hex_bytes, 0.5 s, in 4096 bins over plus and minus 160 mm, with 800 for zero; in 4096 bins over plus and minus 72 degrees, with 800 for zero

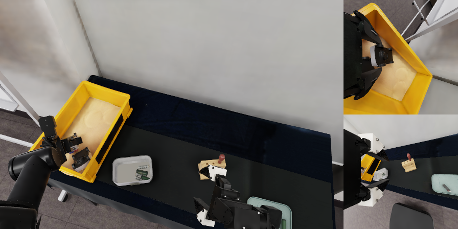R 92 830 242, -23 84 49, -25 44 -86, 83. L -458 971 470, -20 81 55, 94 0 34, 82. Camera 1058, 0 84 53, 100 0 0

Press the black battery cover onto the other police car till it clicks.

80080080080080080001381780271A800800800001
